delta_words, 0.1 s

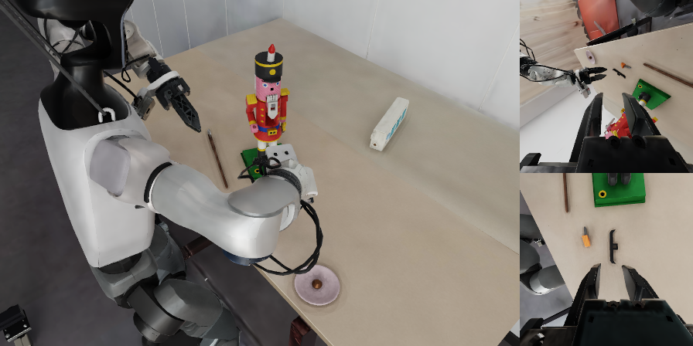R 40 571 515, -11 87 48, 98 0 22, 32. L -125 459 623, 59 62 -52, -14 72 68, 28. Camera 624, 0 69 73, 100 0 0

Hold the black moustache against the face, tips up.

R right 0 tipaway 0 open 1 L left 8 down 2 near 8 tipnear 4 cw 1 tipleft 2 close 1
